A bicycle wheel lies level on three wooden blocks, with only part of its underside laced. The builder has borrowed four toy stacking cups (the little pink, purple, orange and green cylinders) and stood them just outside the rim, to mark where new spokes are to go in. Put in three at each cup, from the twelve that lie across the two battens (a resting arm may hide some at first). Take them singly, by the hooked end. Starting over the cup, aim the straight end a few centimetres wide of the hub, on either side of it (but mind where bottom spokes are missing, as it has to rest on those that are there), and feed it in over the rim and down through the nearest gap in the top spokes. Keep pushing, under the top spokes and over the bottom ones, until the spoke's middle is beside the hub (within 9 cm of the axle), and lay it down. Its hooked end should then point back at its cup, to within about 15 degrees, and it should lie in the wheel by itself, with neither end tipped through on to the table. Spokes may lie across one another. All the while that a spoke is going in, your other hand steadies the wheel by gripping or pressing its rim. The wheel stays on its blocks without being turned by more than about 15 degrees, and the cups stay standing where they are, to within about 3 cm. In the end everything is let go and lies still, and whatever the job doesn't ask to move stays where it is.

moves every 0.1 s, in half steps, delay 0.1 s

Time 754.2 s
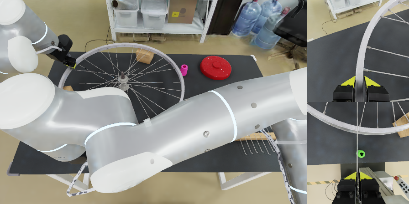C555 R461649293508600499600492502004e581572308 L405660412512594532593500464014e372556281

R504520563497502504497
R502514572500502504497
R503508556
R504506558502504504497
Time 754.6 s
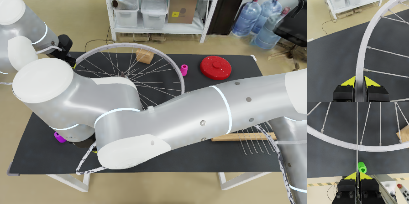C555 R461652305506600499600494501004e583575310 L405660412512594532593500464014e372556281

R503506570503502505497
R507506555
R507504559499504503497
R502502568500502504497
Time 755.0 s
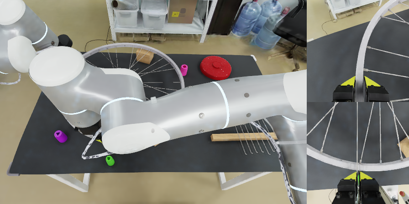C555 R461652315503600500600497502004e585577311 L405660412512594532593500464014e372556281

R504502554
R505512551504502503497
R501518560509500505497
R504522572506502504497
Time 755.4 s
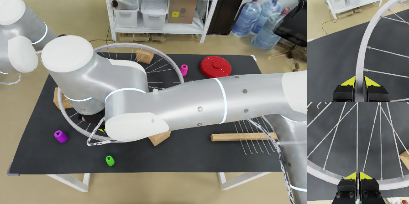C555 R460653327500600504600500501004e586579312 L405660412512594532593500464014e372556281

R509524572504502500497
R506520575
R502518572504502498497
R503512547
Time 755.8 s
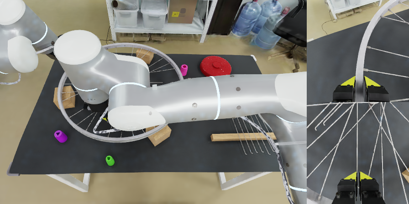C555 R461656341500600507600500501004e586582312 L405660412512594532593500464014e372556281

R502512539
R501510542503500501497
R503510546
R504508527
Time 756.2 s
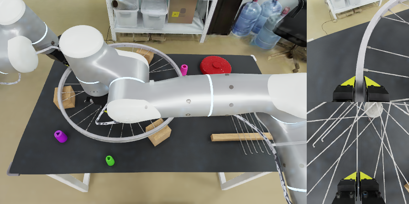C555 R461658348500600509600500501004e585583312 L405660412512594532593500464014e372556281

R503514519504502500497
R502518517506500499497
R504524512504498498497
R503522510504500498497
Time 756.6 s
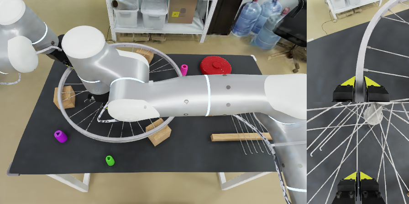C555 R461660352500599512600500500004e584584313 L405660412512594532593500464014e372556281

R504518507
R503516505502500499497
R503510505
R504508504
